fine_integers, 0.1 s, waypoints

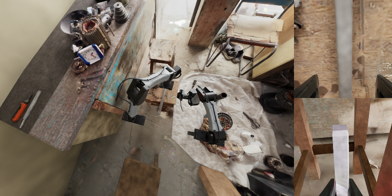R 355 -22 -165, 3 98 -18, 100 -4 -2, 14. L 311 85 71, 0 1 -100, -6 -100 -1, 56. Camera -15 85 804, 26 18 -95, 24 -96 -12
35454,-2194,-16465,-13789,-13023,-11285,1371,31127,8496,7055,-31350,964,-28,5585

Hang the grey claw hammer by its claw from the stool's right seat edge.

35486,-1258,-18748,-13784,-13009,-11252,63,29796,8997,3004,-31331,1028,-64,5452
